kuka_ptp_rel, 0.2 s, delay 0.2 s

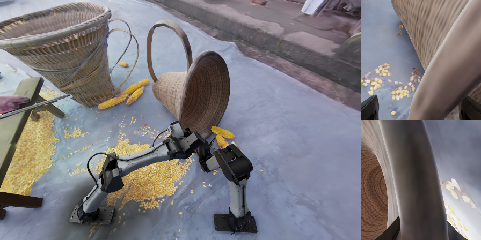R joints 27 121 44 58 10 120, 455 -155 50, 91 27 -33, -41 35 -84, 25. L joints -62 131 124 -46 -60 -74, 382 -55 231, 90 15 -40, 31 -87 39, 69. Camera -86 -66 900, 63 1 -77, 5 -100 2

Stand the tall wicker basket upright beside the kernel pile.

R: PTP_REL {A1 0.06, A2 -0.22, A3 2.29, A4 -2.44, A5 0.24, A6 -0.36}
R: GRIP(0.0)
L: PTP_REL {A1 -2.49, A2 -2.84, A3 -0.74, A4 -3.18, A5 -0.48, A6 -2.30}
L: GRIP(70.0)
